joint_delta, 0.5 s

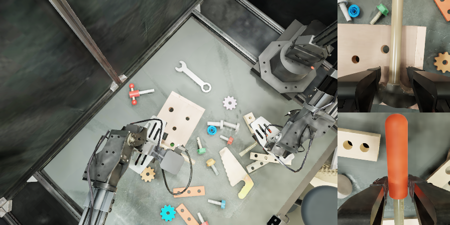R joints 15 7 30 3 62 -153, -91 -177 60, -4 -16 -99, -98 20 1, 19. L joints 28 13 4 -21 72 113, 147 62 144, -29 -22 -93, -27 95 -14, 34. Camera 115 62 807, 12 -13 -98, -74 -67 0

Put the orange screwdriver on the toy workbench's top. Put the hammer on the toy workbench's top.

R428452403512636599481 L507395507513594472501
